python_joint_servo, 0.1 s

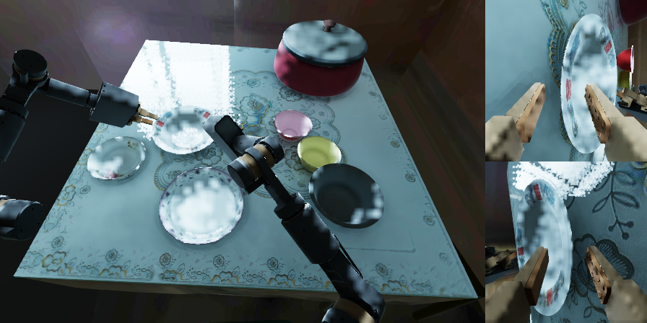R joints 154 -129 65 61 -15 -62 -102, 681 51 52, 66 44 -61, -30 -59 -75, 30. L joints -162 -88 100 -55 -57 83 -4, 759 250 52, 18 -77 -62, -18 -64 75, 30. Base. Head -2 54. Camera 234 -3 557, 58 -3 -81, -3 -100 2
right.servo_j([2.686, -2.243, 1.135, 1.067, -0.260, -1.084, -1.781])
right.gripper.move(0.030)
left.servo_j([-2.822, -1.531, 1.744, -0.959, -1.000, 1.446, -0.071])
left.gripper.move(0.030)
base.move(0.000, 0.000, 0.000)
head.move(-0.036, 0.948)

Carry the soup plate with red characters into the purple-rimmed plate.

right.servo_j([2.709, -2.242, 1.141, 1.005, -0.257, -1.039, -1.765])
left.servo_j([-2.823, -1.549, 1.750, -0.934, -0.992, 1.421, -0.059])
base.move(0.000, 0.000, -0.001)
head.move(-0.034, 0.947)
